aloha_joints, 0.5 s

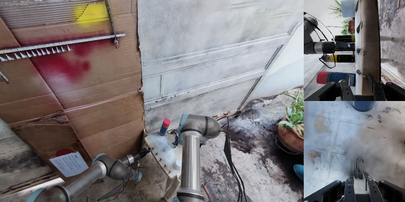R joints 79 -5 76 -154 -85 126, 633 -263 9, -11 12 -99, 68 -72 -16, 24. L joints 64 42 31 -244 -124 -84, 585 -1 21, 49 -86 -13, -6 12 -99, 46. Camera -40 -14 1371, 68 -1 -73, -2 -100 0
[1.117, 0.739, 0.545, -4.262, -2.169, -1.473, 0.52, 1.381, -0.091, 1.333, -2.681, -1.475, 2.193, 0.28]

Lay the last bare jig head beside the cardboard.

[1.115, 0.736, 0.556, -4.269, -2.164, -1.473, 0.00, 1.381, -0.156, 1.389, -2.670, -1.475, 2.193, 0.00]
